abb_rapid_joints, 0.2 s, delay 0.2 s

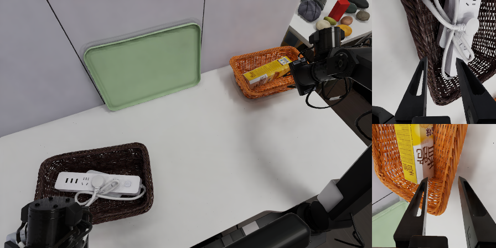R joints -18 103 -83 34 5 72, 392 -437 135, 55 -10 -83, -84 -6 -54, 32. L joints -28 72 -61 47 13 -94, 221 253 150, 51 -5 -86, 80 -34 50, 31. Camera 80 68 666, 47 -20 -86, -39 -92 0
T_ROB_R: MoveAbsJ [-17.8,103.2,-83.5,34.5,5.4,72.1], vmax, fine, tool0;
T_ROB_R: g_MoveTo 32.0;
T_ROB_L: MoveAbsJ [-28.3,72.4,-61.0,46.7,12.9,-93.7], vmax, fine, tool0;
T_ROB_L: g_MoveTo 31.2;

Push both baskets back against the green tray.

T_ROB_R: MoveAbsJ [-20.0,106.2,-89.0,41.7,6.8,75.0], vmax, fine, tool0;
T_ROB_R: g_MoveTo 31.9;
T_ROB_L: MoveAbsJ [-26.4,72.2,-61.3,49.7,9.8,-97.7], vmax, fine, tool0;
T_ROB_L: g_MoveTo 32.5;
